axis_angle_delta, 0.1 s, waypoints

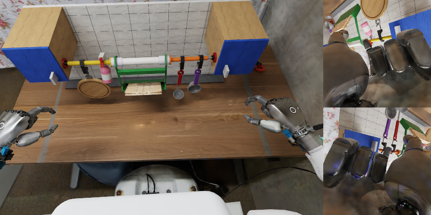R 372 -336 288, 52 55 -66, -81 6 -58, 35, tips -47 -143 241, -43 -185 240, -19 -147 138, 2 -149 134, 22 -156 126. L 364 336 289, 54 -51 -67, 81 11 58, 34, tips -74 146 226, -72 190 227, -35 155 128, -17 158 123, 1 165 116. Camera 19 -17 903, 52 -2 -85, -5 -100 0

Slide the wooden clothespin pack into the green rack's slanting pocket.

right position: 0.0 0.0 0.0; rotation: -0.53 -0.03 0.84 0.3; gripper: 3.7; thumb: 0.0 0.0 0.0; index: 0.1 0.2 0.0; ring: 0.0 0.0 0.0
left position: -0.8 1.0 -0.1; rotation: -0.73 -0.23 0.65 0.6; gripper: 3.7; thumb: 0.0 0.0 0.0; index: 0.0 -0.1 0.0; ring: 0.0 0.0 0.0
